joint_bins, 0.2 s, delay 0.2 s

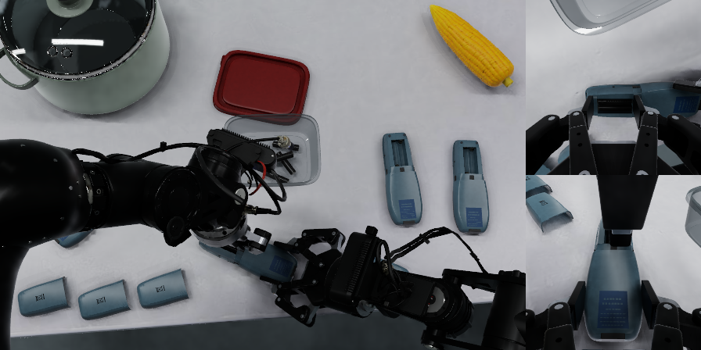R joints 38 -23 -4 84 -128 -6 -1, 283 2 20, 30 76 -57, 93 -36 0, 52. L joints -91 -4 37 -72 17 -28 31, 319 76 32, 0 0 -100, -37 -93 0, 51. Camera 147 11 877, 30 1 -95, 2 -100 -1

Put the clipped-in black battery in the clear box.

128 128 128 128 128 127 129 35 129 129 128 128 129 128 127 151
